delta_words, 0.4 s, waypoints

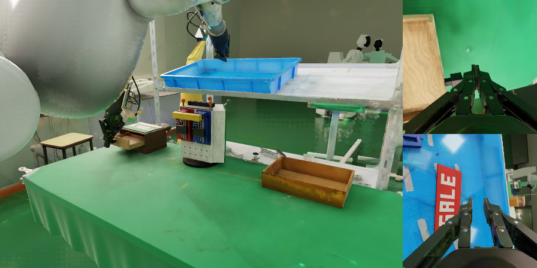R 108 18 1282, 22 46 86, 41 -85 35, 18. L -388 359 1068, -28 95 -13, -55 -27 -79, 0. Camera 422, 0 28 96, 100 0 0

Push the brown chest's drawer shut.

R tipaway 0 open 1 L right 32 away 41 tipaway 2 cw 1 tipright 3
